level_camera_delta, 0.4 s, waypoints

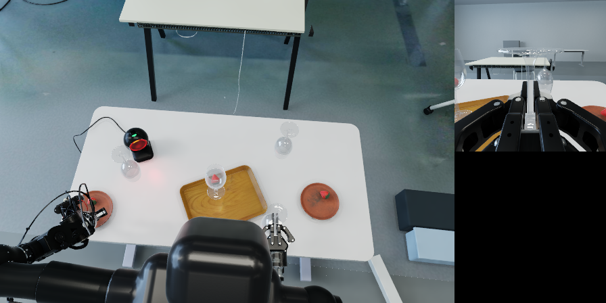R 187 1140 329, 2 -14 99, 100 0 -2, 10. L -465 1191 335, -22 91 36, 85 0 52, 62. Camera 1293, 2 89 45, 100 -2 0

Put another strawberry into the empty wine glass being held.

R500486499500500500490 L487509503499495499501
